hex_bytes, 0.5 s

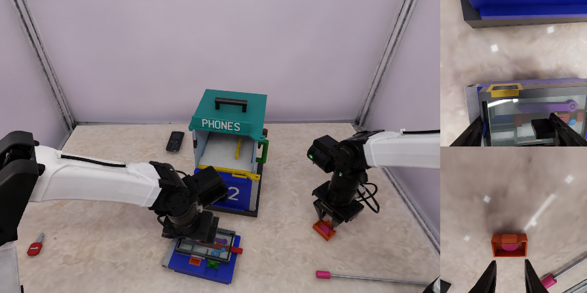R 279 613 428, 0 100 0, 58 0 -82, 32. L -59 618 390, 12 96 24, 97 -6 -23, 77. Camera 664, 0 65 76, 100 0 0

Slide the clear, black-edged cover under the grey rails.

800800800800800800A677EF7FA8088087E6800123
